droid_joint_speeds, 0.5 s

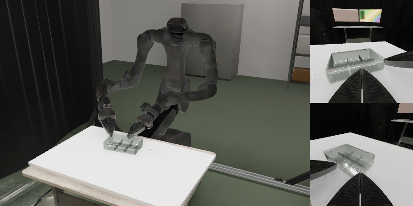R joints -69 -9 -2 -86 -15 -31 54, 422 -73 42, 60 62 -50, 72 -69 0, 0. L joints 84 14 32 -103 -21 24 26, 386 27 38, 92 -17 -34, -17 -98 0, 0. Camera 1698 906 809, -82 -45 -34, -48 88 0

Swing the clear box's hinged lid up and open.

[0.00, 0.01, 0.00, -0.01, -0.01, -0.01, 0.00, 1.00, -0.05, 0.00, -0.06, -0.23, -0.07, 0.27, 0.05, 1.00]
